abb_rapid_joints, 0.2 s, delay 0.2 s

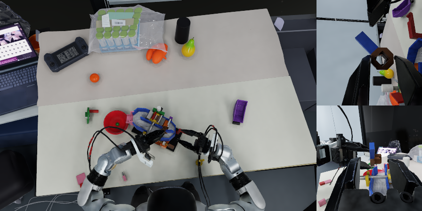R joints -15 -51 23 -13 65 -14 48, 266 -49 192, 33 90 28, 94 -32 -10, 33. L joints -23 49 -13 -22 25 -30 -24, 278 24 182, 45 -89 -8, -10 4 -99, 26. Camera 64 33 1021, 36 0 -93, -1 -100 -1
T_ROB_R: MoveAbsJ [-15.3,-50.5,23.1,-13.4,64.9,-13.5,47.6], vmax, fine, tool0;
T_ROB_R: g_MoveTo 33.3;
T_ROB_L: MoveAbsJ [-23.2,48.7,-12.8,-22.1,25.4,-29.6,-24.0], vmax, fine, tool0;
T_ROB_L: g_MoveTo 26.4;

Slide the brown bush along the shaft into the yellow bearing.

T_ROB_R: MoveAbsJ [-18.9,-48.2,25.2,-14.1,61.8,-12.4,43.3], vmax, fine, tool0;
T_ROB_R: g_MoveTo 23.4;
T_ROB_L: MoveAbsJ [-23.2,48.6,-12.9,-22.1,25.3,-29.6,-24.0], vmax, fine, tool0;
T_ROB_L: g_MoveTo 0.0;
